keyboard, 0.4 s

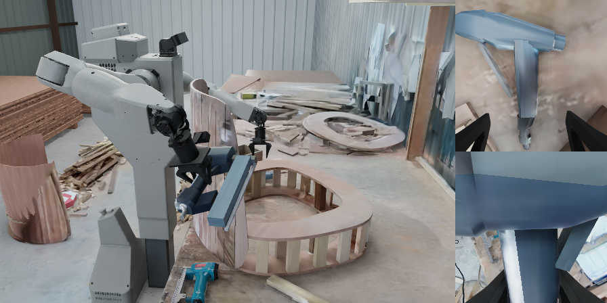R -70 460 1018, 35 91 23, 88 -24 -40, 41. L 179 779 2063, 0 95 -30, -96 8 26, 70. Camera 881, 0 34 94, 100 0 0

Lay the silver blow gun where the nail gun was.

R> d13 f55 s14 q1 j1 x41 L> d3 f36 w13 i4 j2 x1
